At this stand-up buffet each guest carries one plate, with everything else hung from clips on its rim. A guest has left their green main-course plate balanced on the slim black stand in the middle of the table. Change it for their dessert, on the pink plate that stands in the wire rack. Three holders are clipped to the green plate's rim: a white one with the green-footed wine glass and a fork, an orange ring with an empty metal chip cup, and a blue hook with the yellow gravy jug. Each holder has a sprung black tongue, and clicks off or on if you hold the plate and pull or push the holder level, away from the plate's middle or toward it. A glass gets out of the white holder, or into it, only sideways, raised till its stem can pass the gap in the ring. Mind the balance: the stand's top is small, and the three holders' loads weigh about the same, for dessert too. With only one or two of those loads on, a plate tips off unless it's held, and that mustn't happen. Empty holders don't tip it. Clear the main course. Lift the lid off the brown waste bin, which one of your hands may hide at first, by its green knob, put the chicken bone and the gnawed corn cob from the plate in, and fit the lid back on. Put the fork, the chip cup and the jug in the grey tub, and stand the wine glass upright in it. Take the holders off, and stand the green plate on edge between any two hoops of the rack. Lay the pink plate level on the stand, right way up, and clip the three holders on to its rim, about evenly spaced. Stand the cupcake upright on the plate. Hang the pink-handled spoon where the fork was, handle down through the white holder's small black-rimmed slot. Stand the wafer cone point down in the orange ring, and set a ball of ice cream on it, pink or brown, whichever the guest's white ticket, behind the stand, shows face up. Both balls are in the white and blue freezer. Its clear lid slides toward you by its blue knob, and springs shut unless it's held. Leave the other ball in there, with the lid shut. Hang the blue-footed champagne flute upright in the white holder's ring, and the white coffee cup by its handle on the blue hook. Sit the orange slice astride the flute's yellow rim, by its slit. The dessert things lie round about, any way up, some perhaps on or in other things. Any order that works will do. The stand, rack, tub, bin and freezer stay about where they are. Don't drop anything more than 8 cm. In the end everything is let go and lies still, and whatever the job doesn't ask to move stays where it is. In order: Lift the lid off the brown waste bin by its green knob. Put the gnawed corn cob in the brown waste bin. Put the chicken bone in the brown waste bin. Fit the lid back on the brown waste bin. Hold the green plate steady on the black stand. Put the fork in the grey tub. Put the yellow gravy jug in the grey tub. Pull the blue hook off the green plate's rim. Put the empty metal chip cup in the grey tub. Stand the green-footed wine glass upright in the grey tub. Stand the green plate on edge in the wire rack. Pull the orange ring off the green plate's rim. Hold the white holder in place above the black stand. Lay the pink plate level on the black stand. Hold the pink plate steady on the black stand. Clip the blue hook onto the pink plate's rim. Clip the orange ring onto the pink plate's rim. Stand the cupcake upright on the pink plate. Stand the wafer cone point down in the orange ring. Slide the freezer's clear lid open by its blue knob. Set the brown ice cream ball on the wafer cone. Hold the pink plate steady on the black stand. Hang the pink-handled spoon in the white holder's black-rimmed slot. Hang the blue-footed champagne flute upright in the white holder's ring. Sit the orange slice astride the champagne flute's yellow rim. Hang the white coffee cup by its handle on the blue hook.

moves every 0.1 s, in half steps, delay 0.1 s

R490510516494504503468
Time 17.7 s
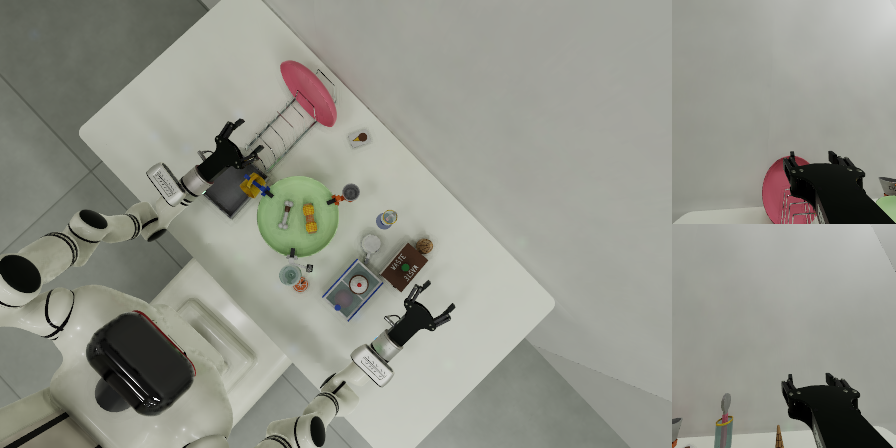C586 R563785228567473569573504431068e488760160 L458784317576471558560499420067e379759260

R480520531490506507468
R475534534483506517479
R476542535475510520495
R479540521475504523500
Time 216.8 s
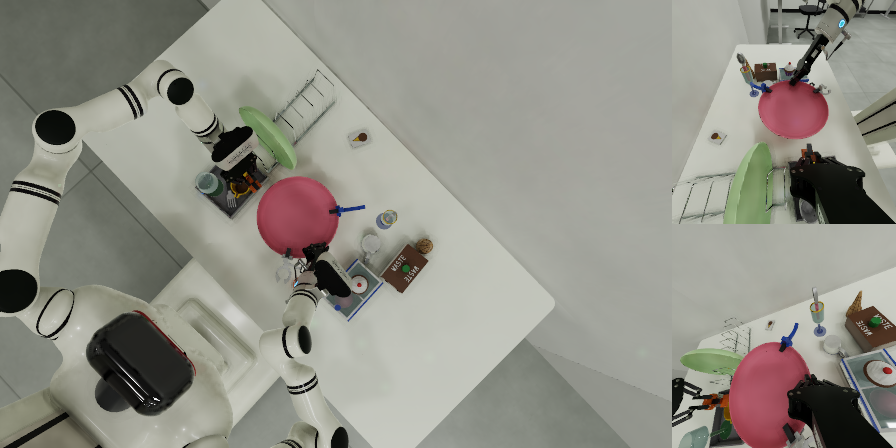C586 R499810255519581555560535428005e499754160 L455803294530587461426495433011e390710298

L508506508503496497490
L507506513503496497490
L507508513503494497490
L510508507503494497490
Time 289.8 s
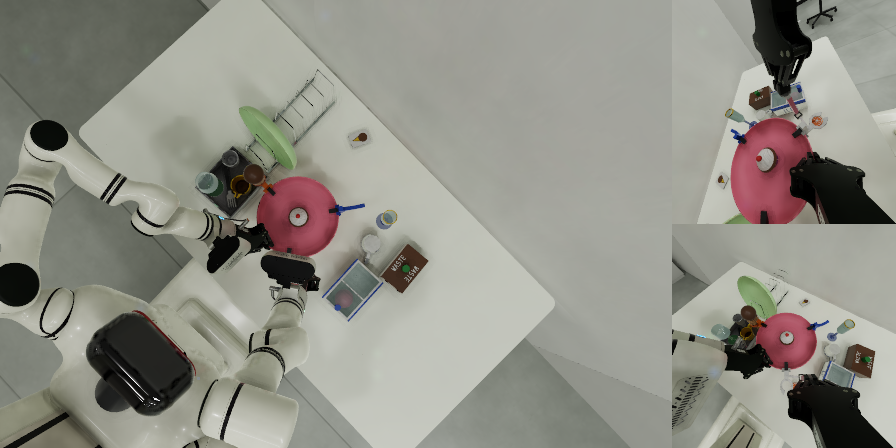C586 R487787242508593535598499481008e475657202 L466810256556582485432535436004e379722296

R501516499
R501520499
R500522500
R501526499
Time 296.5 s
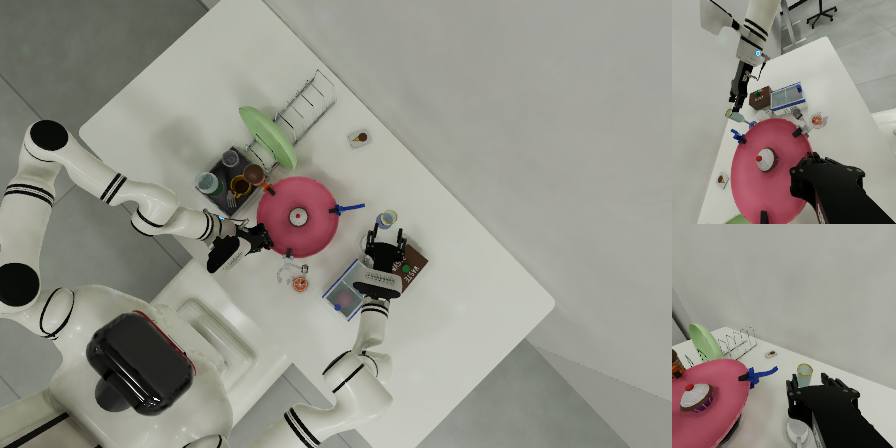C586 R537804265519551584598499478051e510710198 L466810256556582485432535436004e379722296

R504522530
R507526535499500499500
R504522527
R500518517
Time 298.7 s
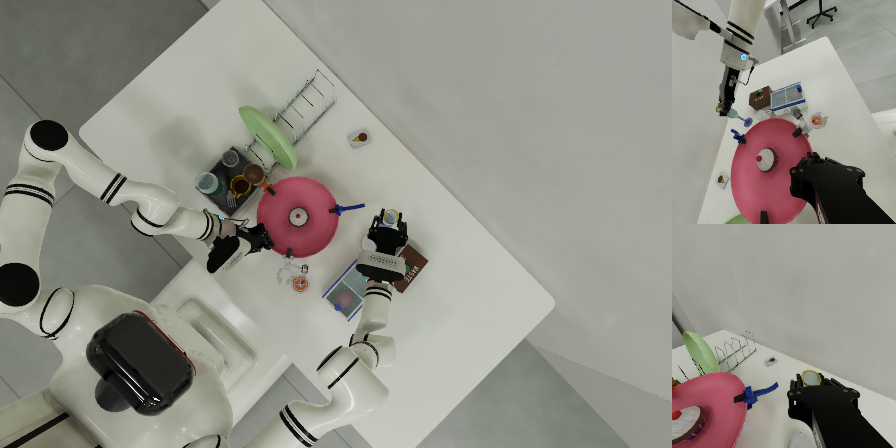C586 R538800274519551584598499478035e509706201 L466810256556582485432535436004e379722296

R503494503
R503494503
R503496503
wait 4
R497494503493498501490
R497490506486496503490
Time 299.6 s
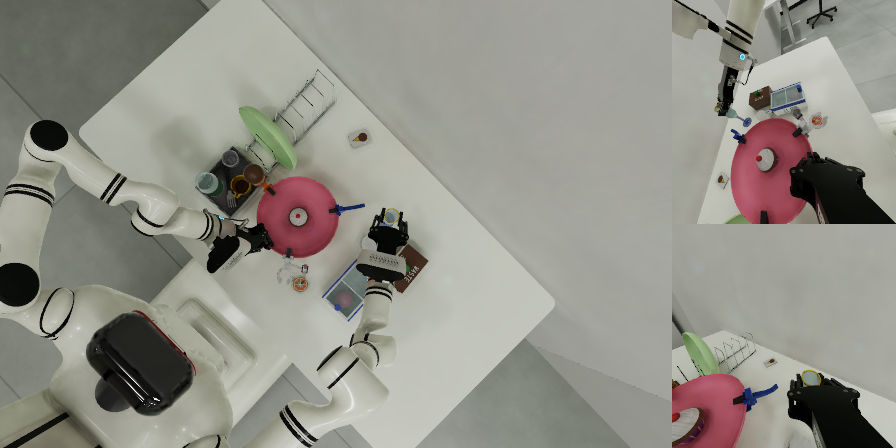C586 R538800274519552583598499478035e508705201 L466810256556582485432535436004e379722296

R496480513475492503490
R492476514466490503490
R489470514466488500490
R487472507467486499490
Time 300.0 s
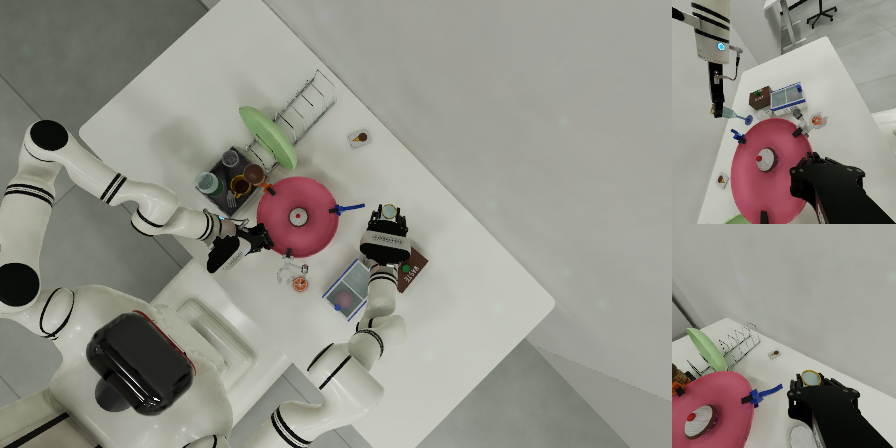C586 R536796276513568573599500483035e505693204 L466810256556582485432535436004e379722296

R475480489473486499490
R465484476479486499490
R453494459487490501490
R449494455494490500490
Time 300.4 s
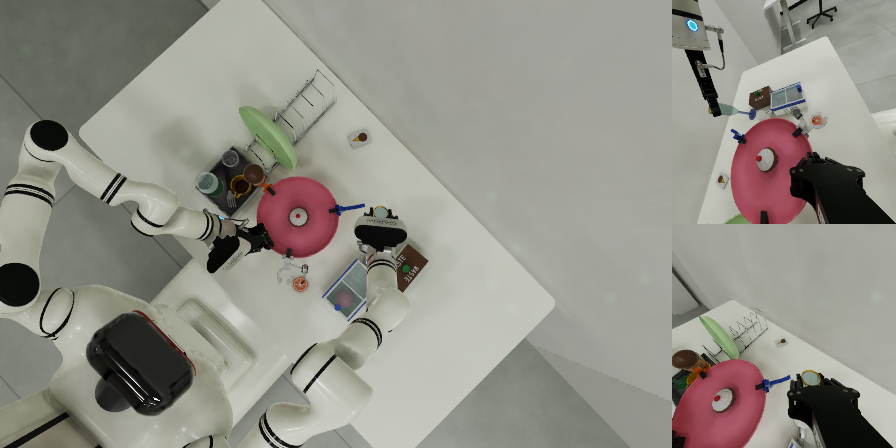C586 R529793273506579561600498492035e500683205 L466810256556582485432535436004e379722296

R459496456
R462494459500498503490
R456498453499496504490
R452498449499496504490
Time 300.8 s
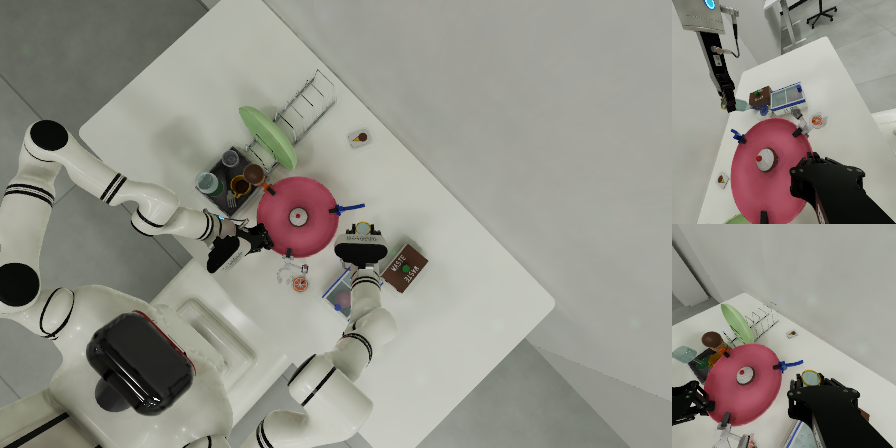C586 R518793262502581559600499498035e500676203 L466810256556582485432535436004e379722296

R470498468
R472498466501496504490
R462498453501490504490
R453500442500492506490
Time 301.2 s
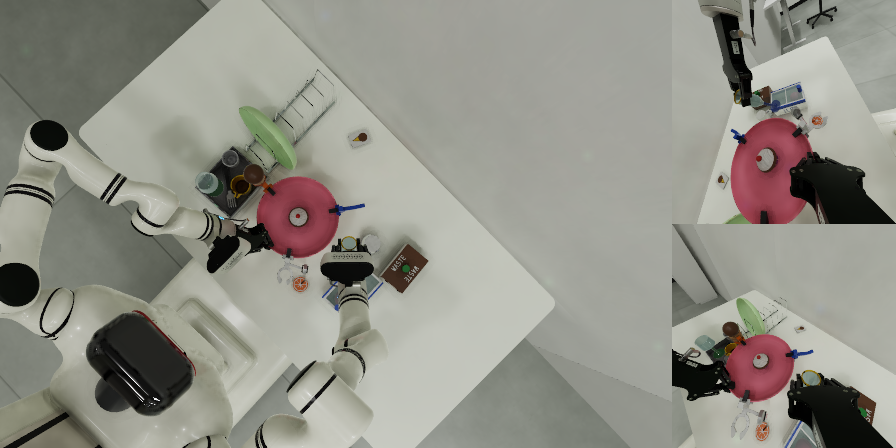C586 R511792255498581559600501503035e500674201 L466810256556582485432535436004e379722296

R472500463
R473498465501494504490
R463498452501488504490
R456500439499488507490
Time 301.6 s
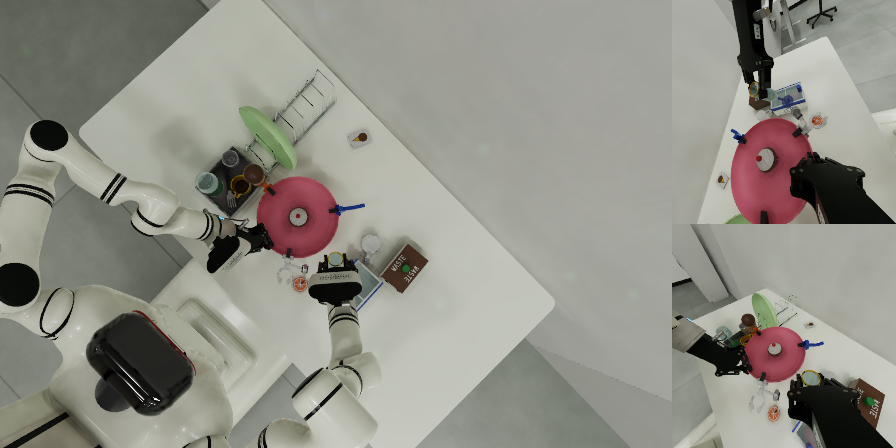C586 R503792244491580559599504511035e502673198 L466810256556582485432535436004e379722296

R470500462500492506490
R470500462501492504490
R459500451503488506490
R456502445501488507490
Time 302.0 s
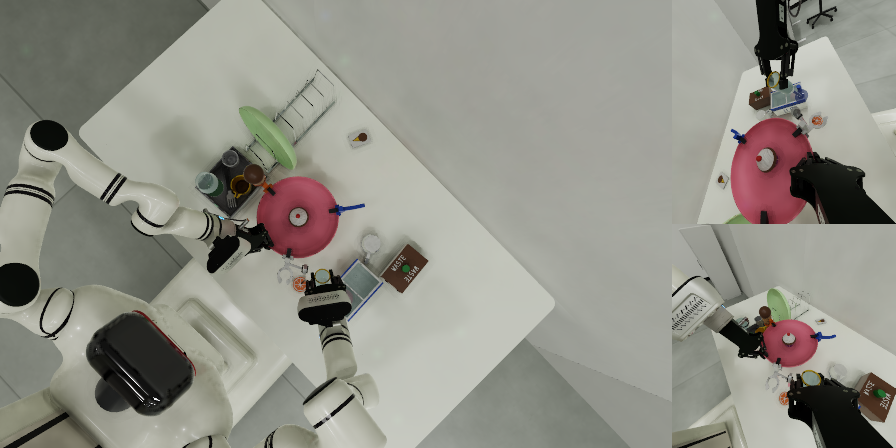C586 R495791235483579559598507519035e506674195 L466810256556582485432535436004e379722296

R452504455508488506490
R445506459516488504490
R463506472510496504490
R465510487516498504490
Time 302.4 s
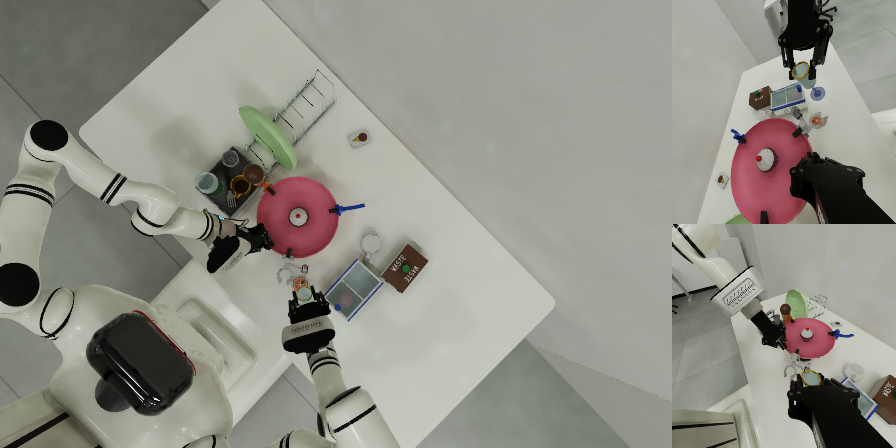C586 R487792228477574563596507528035e512680191 L466810256556582485432535436004e379722296

R458512497524496501490
R463516489514500506490
R470512496513500504490
R472510506517498500490
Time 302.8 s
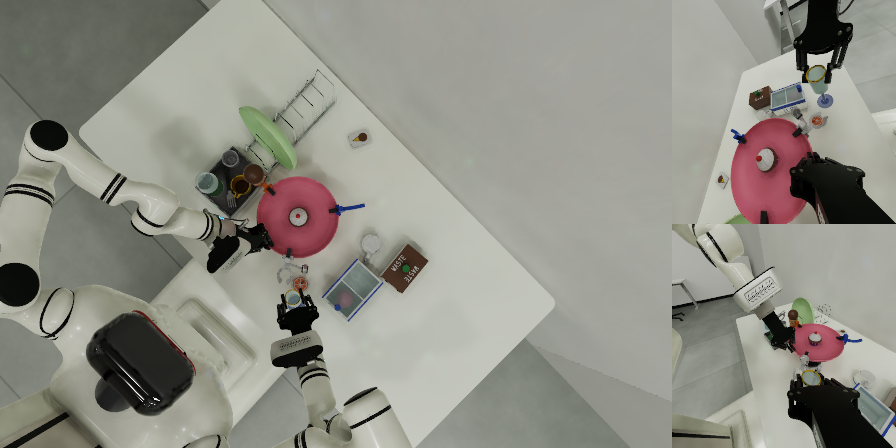C586 R480793228475565572595503531035e518693188 L466810256556582485432535436004e379722296

R472512503516500501490
R476510501513500501490
R480508500508500503490
R482506501508500503490
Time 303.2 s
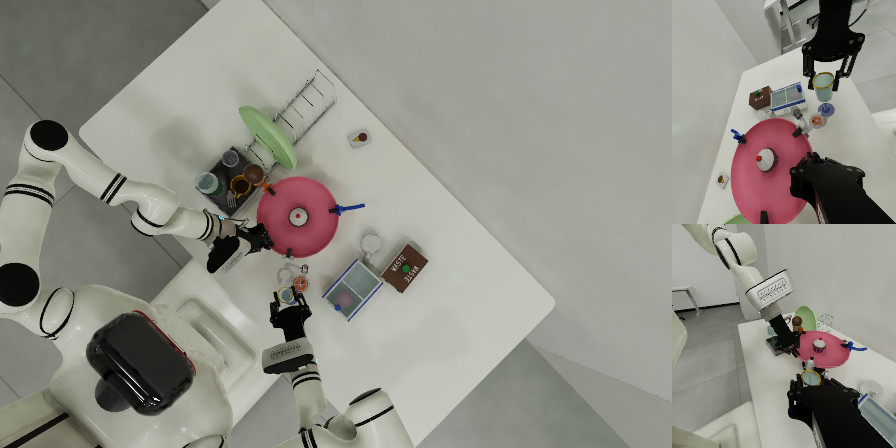C586 R476795229475557578595499532035e520705185 L466810256556582485432535436004e379722296

R483506503510500501490
R482506501510500501490
R482506501510500501490
R486504500
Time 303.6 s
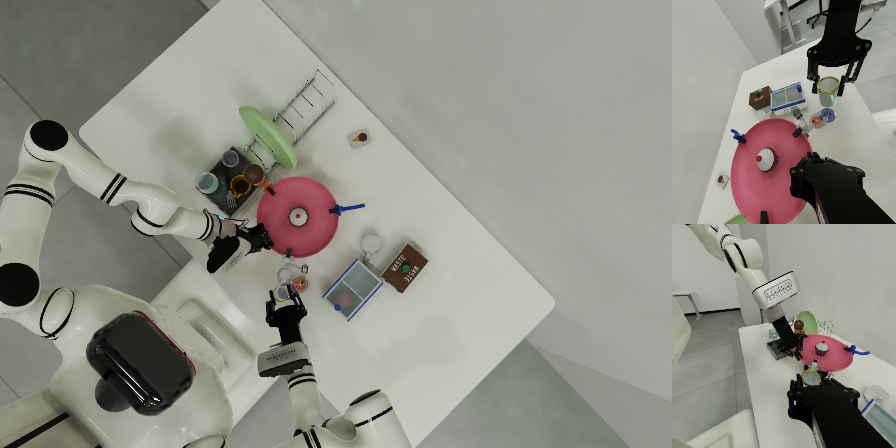C586 R473796230475551583595496532035e520712182 L466810256556582485432535436004e379722296

R490502499
R494500500
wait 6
R503498506501498501490
R507496513503498500490
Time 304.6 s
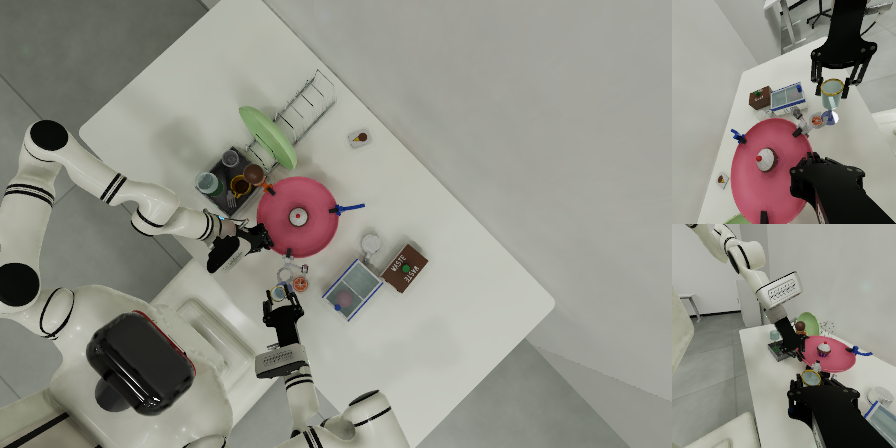C586 R472796230474549583595497532035e520714182 L466810256556582485432535436004e379722296

R509496517
R507498521
R509500523
R509500523
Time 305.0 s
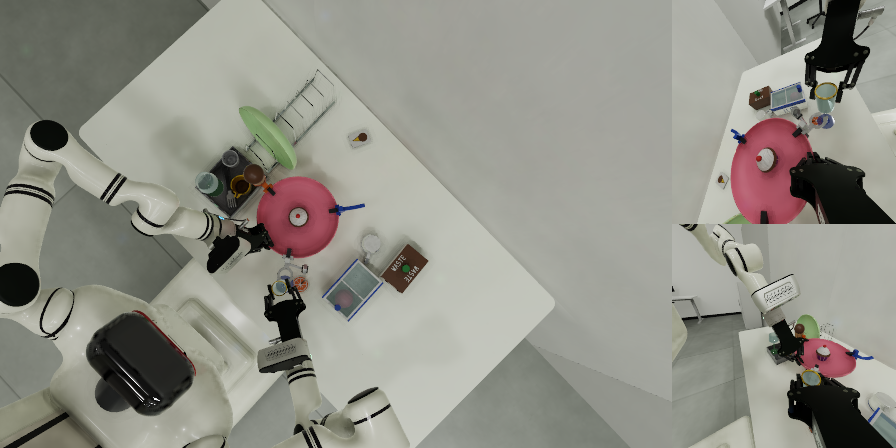C586 R473795234474549583595496532035e520712183 L466810256556582485432535436004e379722296

R506500523
R506498523
R503500517
R503500511
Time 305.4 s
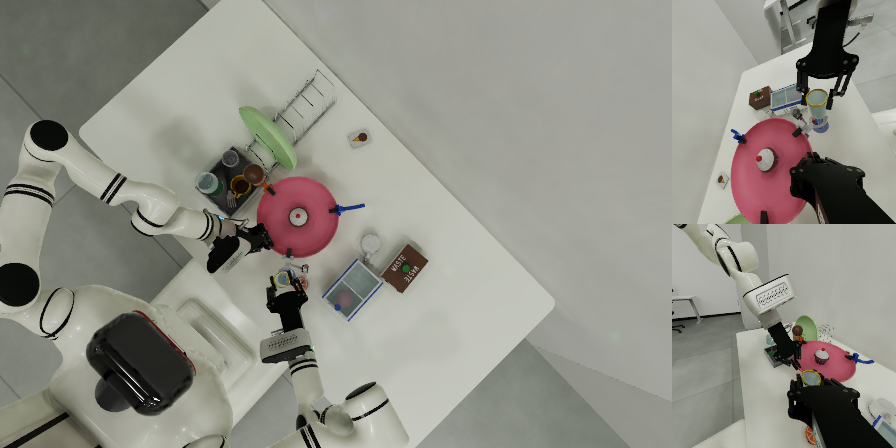C586 R474795238474549583595496532035e519710186 L466810256556582485432535436004e379722296

R501506507
R501510504
R500516500
R500518497
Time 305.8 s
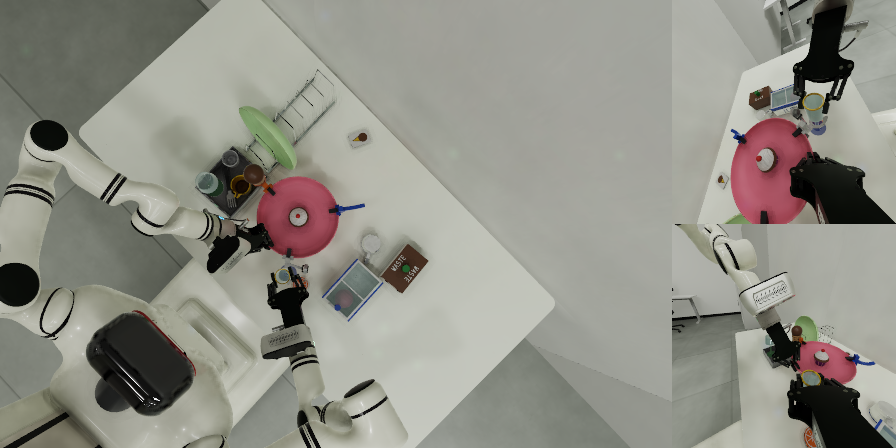C586 R475796240474548583594495532035e518711187 L466810256556582485432535436004e379722296

R500516497
R500510500
R500510500
R500512500
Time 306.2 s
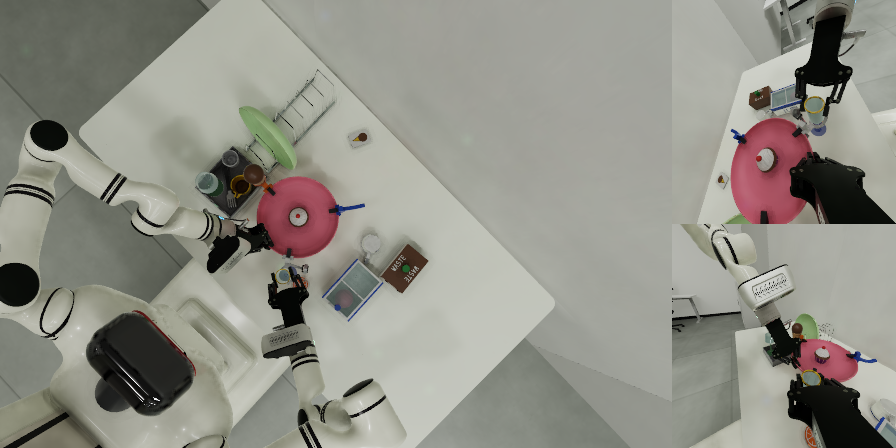C586 R475799240474548583594495532035e518713186 L466810256556582485432535436004e379722296

R500512497
R500510497
R501508499
R500504500
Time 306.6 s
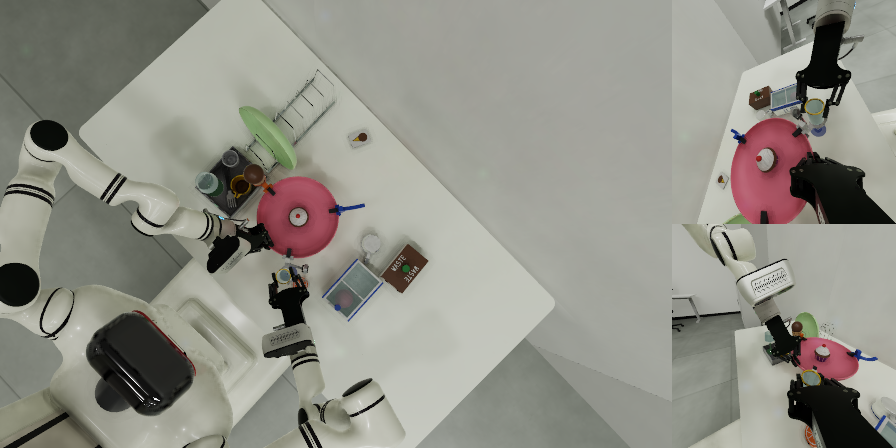C586 R475800239474549583595496532035e518714186 L466810256556582485432535436004e379722296

hold
hold
R500502500500500500514
R500502500500500500512
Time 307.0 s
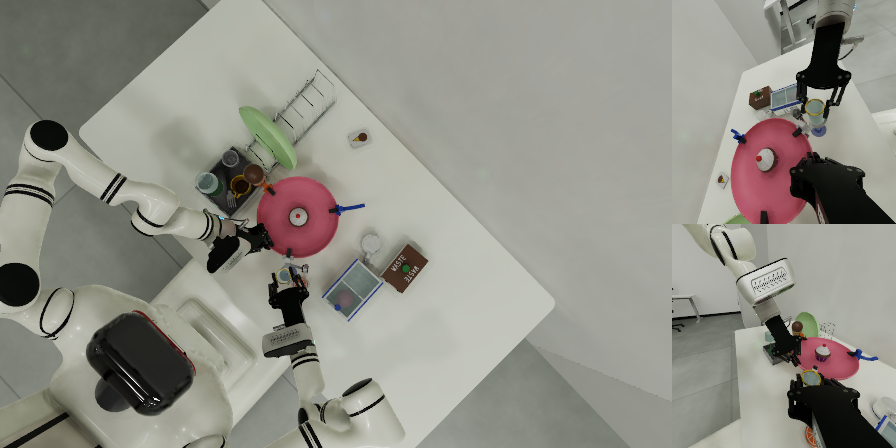C586 R475800240474549583595496532036e518714186 L466810256556582485432535436004e379722296

R501502499500500500509
hold
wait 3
R503494489
R507488479
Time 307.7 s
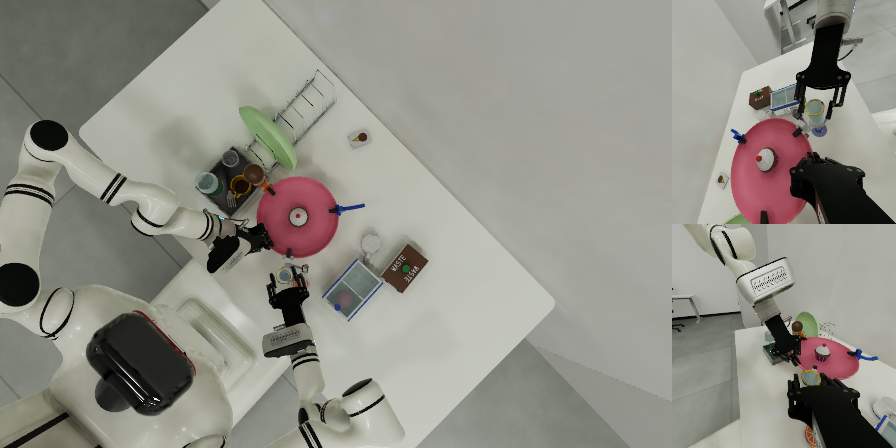C586 R475800239473549583594496533046e518714185 L466810256556582485432535436004e379722296

R516484465
R521482453500504500500
R520516460499514501500
R518552473499522501500
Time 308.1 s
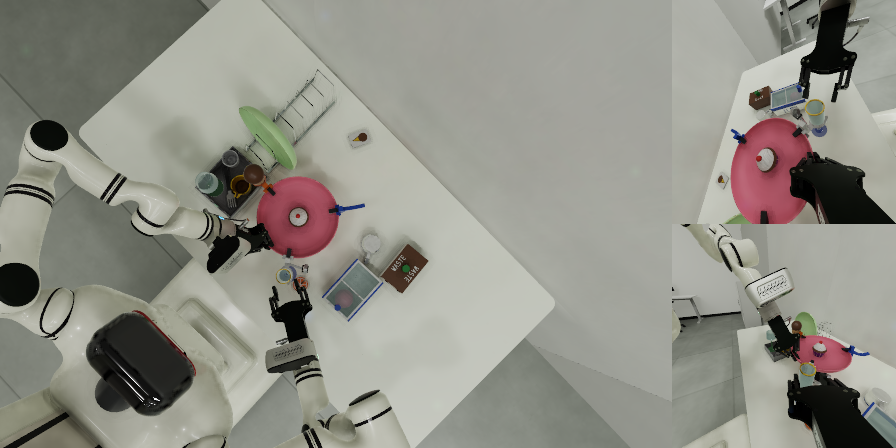C586 R477799232475549584595496531046e520715181 L466810256556582485432535436004e379722296

R508548483499516501500
R504550487497516503505
R508560492499520501505
R504566484497520503500
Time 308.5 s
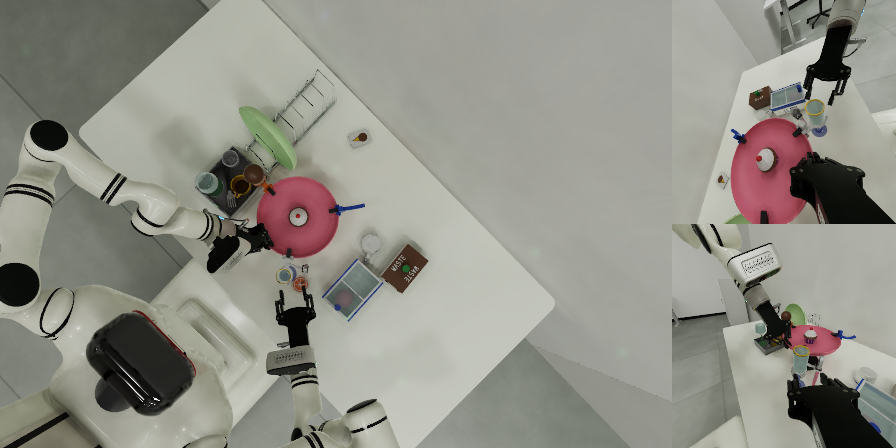C586 R480809228486550586598497518048e518726175 L466810256556582485432535436004e379722296

R501560487500518503500
R504552490500516503500
R503542492499514501500
R501534493499512501500
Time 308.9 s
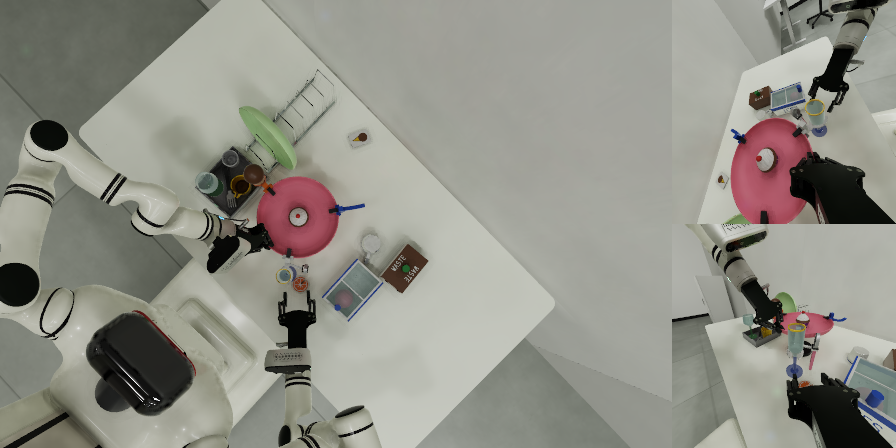C586 R482822226497550586600498504050e513738169 L466810256556582485432535436004e379722296

R500528494499508501500
R500518497
R500514500500504500500
R501514499500506500500
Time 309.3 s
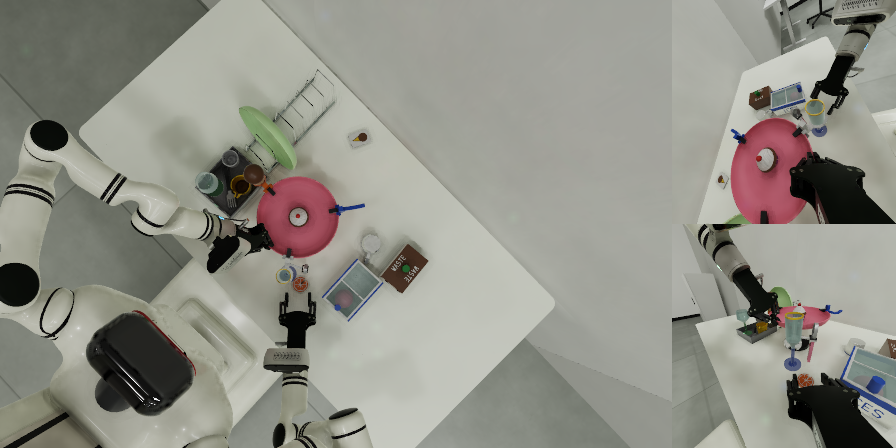C586 R483826225501550586600498500050e511742167 L466810256556582485432535436004e379722296

R500516497
R500514497499504501500
R500514497499506501500
R501514499
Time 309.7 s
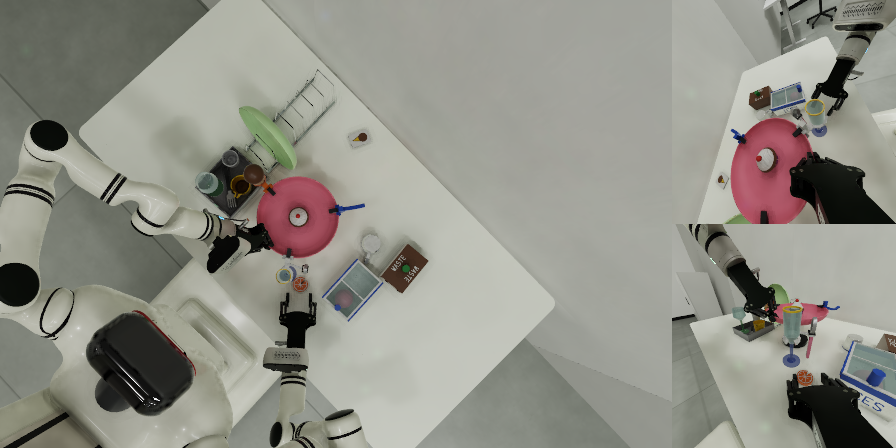C586 R483829224504551586600499496050e509744166 L466810256556582485432535436004e379722296

R501510499
hold
hold
hold
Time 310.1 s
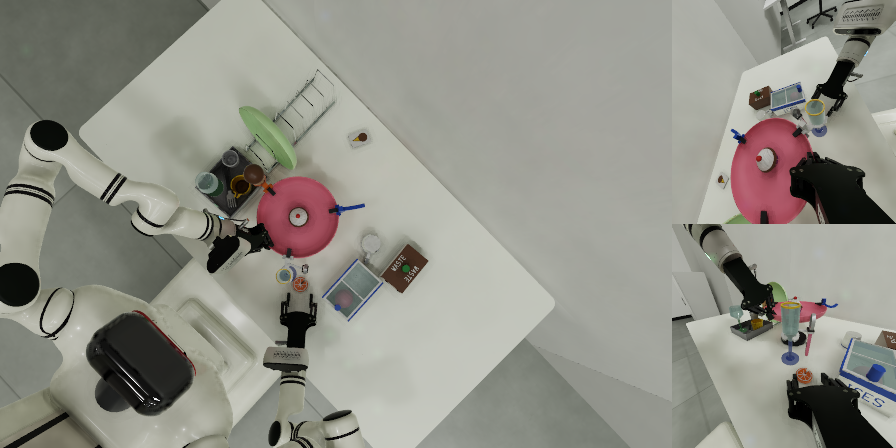C586 R483830224504551586600499496050e508745166 L466810256556582485432535436004e379722296

hold
R499506510
R500512520
R500516531
R500518537
R499514533
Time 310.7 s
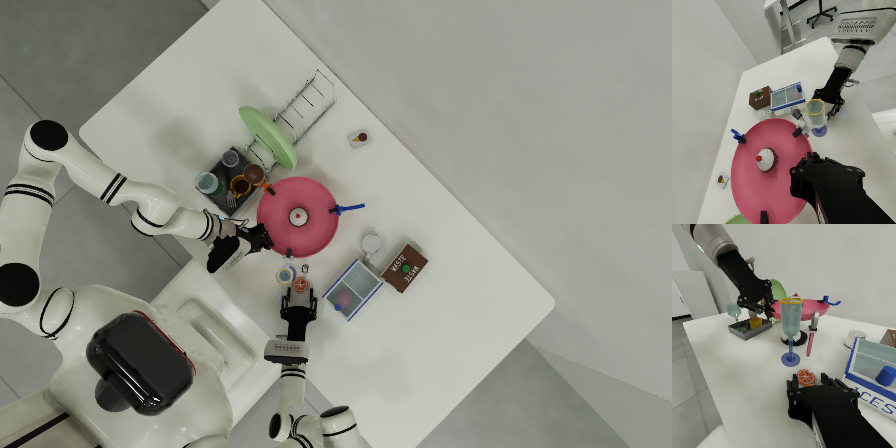C586 R483833228504551586600499495050e507746167 L466810256556582485432535436004e379722296

R497510523
R500506514
R499504510
R500502506501500499475
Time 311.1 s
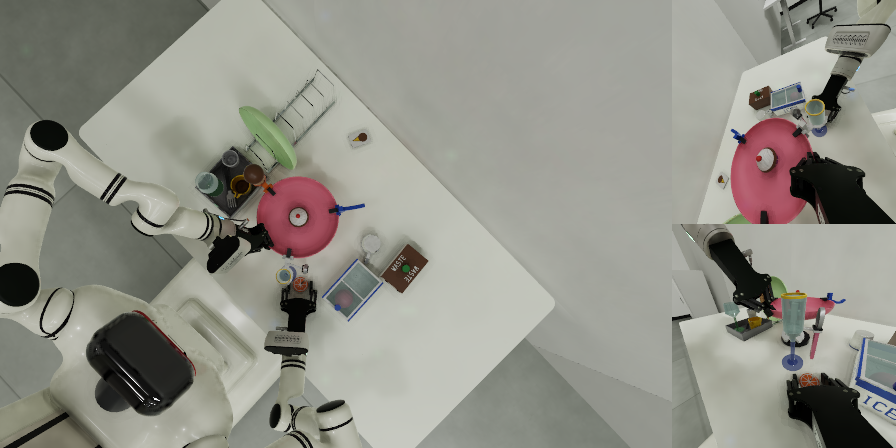C586 R483835232504551586600499496050e505747169 L466810256556582485432535436004e379722296

R500500503500500500475
R501500501500500500484
R501498501500500500488
R503498500500500500488
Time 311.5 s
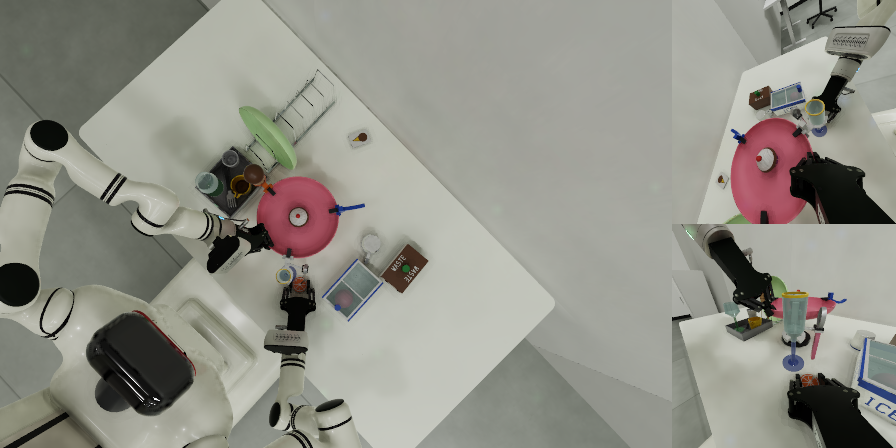C586 R483835233504551586600499496038e505747169 L466810256556582485432535436004e379722296

R501498501500500500488
R503494494
R501488484
R503474469
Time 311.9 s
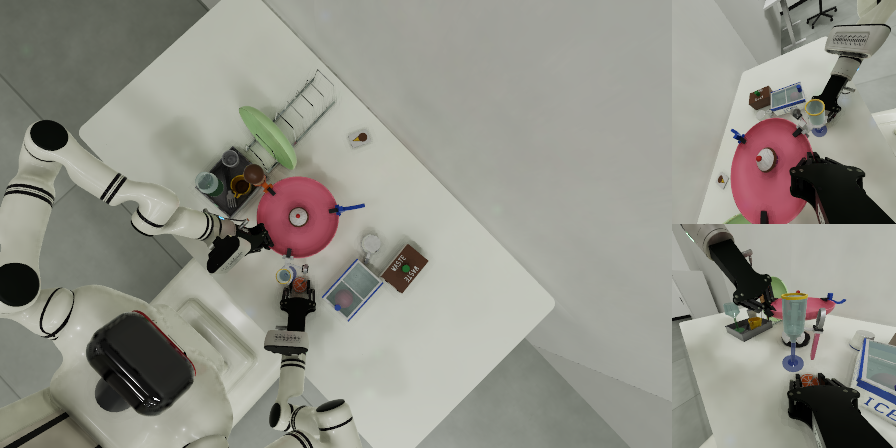C586 R483834232504551586600500496038e506747169 L466810256556582485432535436004e379722296

R504466459
R507472465
R506482475
R503490486
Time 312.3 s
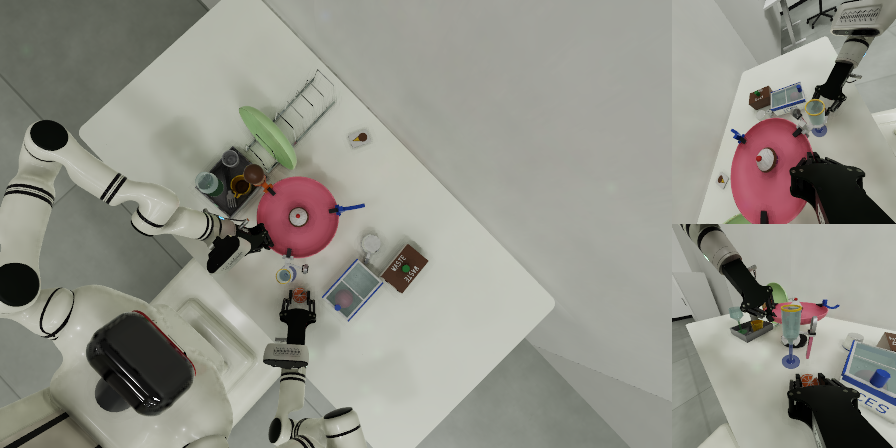C586 R483829226504551586600499496038e509744166 L466810256556582485432535436004e379722296

R503498494
hold
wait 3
R499490499494502506490
R501478499489502511490
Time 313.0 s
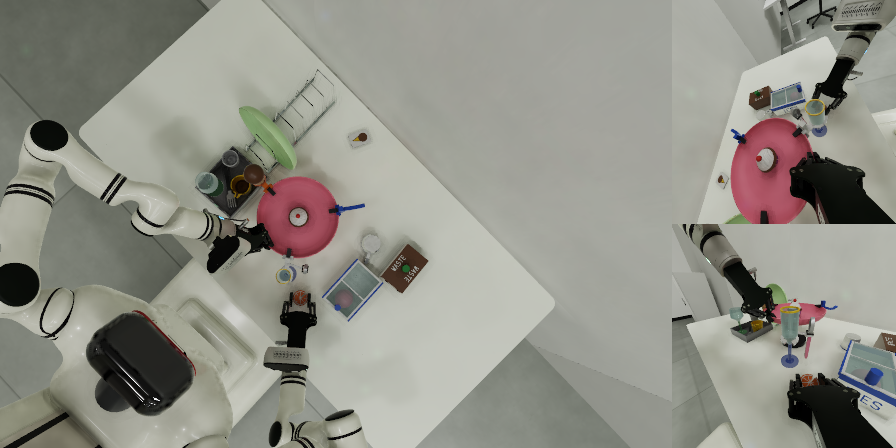C586 R483828224504552585600500495038e510742166 L466810256556582485432535436004e379722296

R507462504482504518490
R511454503476506524490
R511448506475504525490
R514448503473504524490
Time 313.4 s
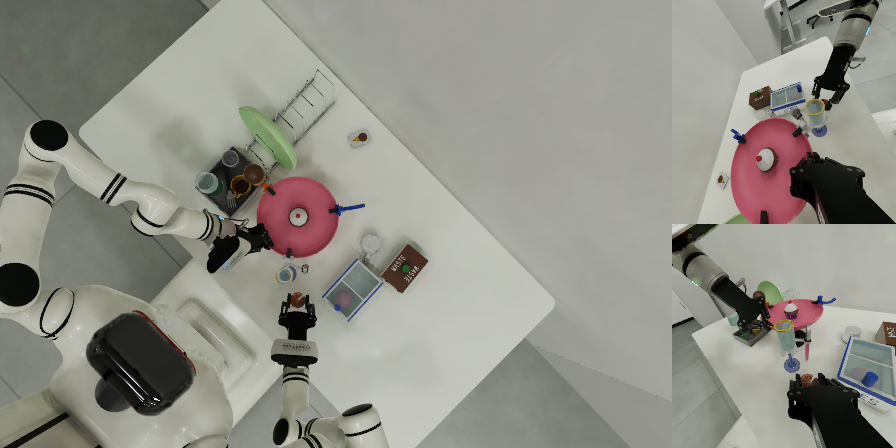C586 R482821224497564577598516491038e518728173 L466810256556582485432535436004e379722296

R514444506475504523490
R514444506475504523490
R514446506475504523490
R511444506475504523490
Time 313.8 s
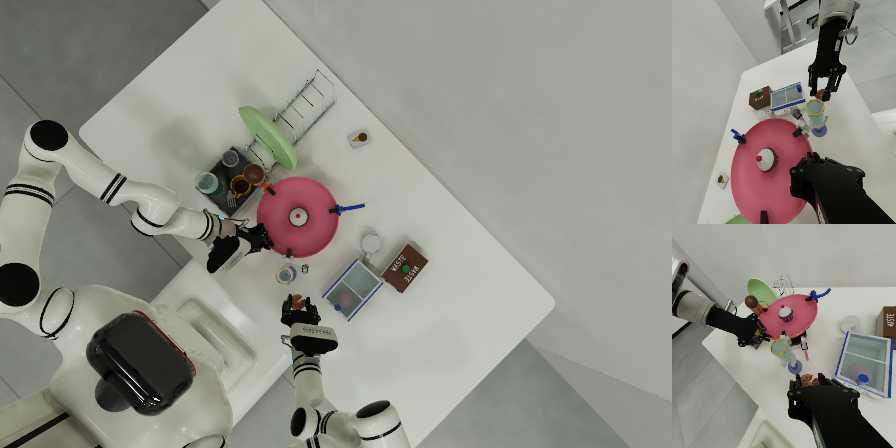C586 R483811224485577563593533482038e522702179 L466810256556582485432535436004e379722296

R511444506475502523490
R513444504475502523490
R518446501475502520490
R525452494473500518490
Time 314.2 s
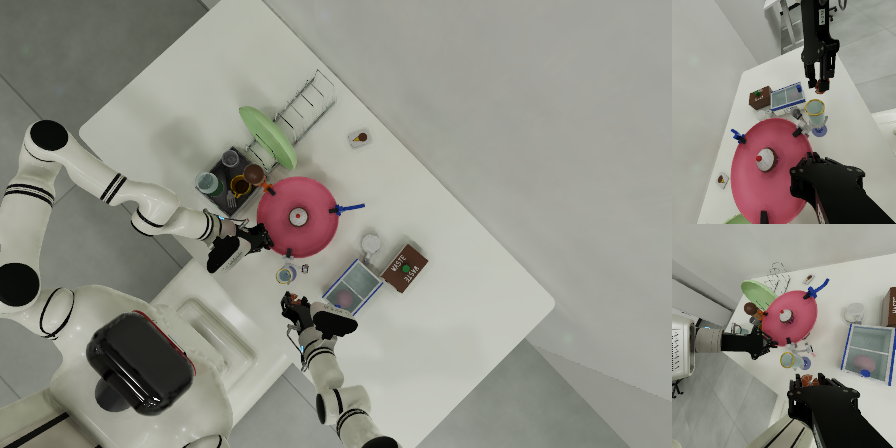C586 R483800225471582549583547469038e520681175 L466810256556582485432535436004e379722296

R510444496472498525490e410418619
R494430497466492534490e401430625
R484432490463492537490e418460602
R482442487463494537490e444490574
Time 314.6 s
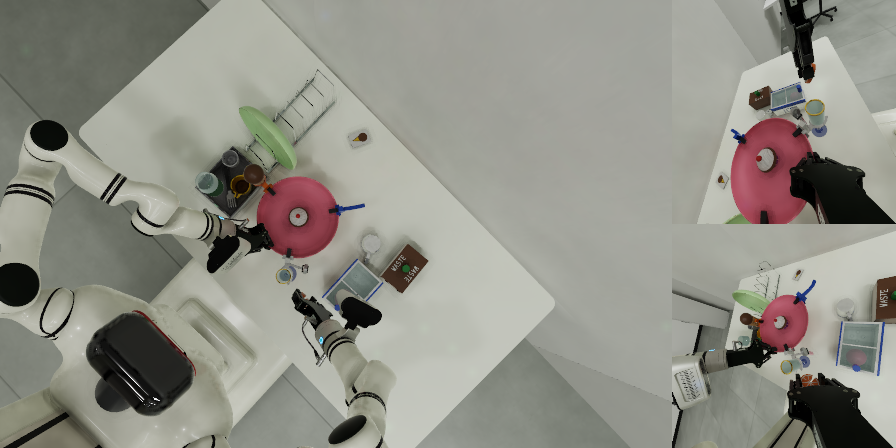C586 R487791226460583539571555456038e512672185 L466810256556582485432535436004e379722296

R477466503477498531490
R479486513486508528490
R479506518490516530490
R476516521494518531490
